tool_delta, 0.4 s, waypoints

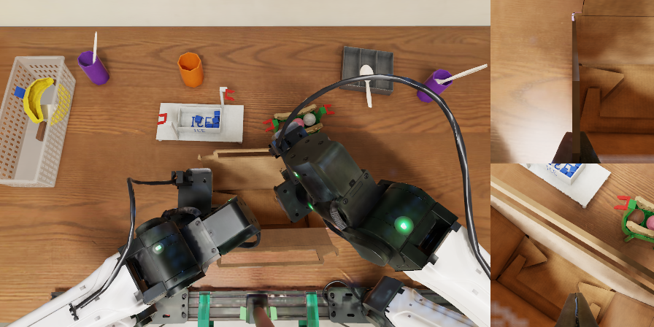R 74 538 167, -34 80 49, 82 0 57, 0. L -79 604 112, -4 86 50, 100 1 6, 3. Camera 788, 1 94 33, 100 -1 0

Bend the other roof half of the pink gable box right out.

R488503514501501498500 L500500500500500500497
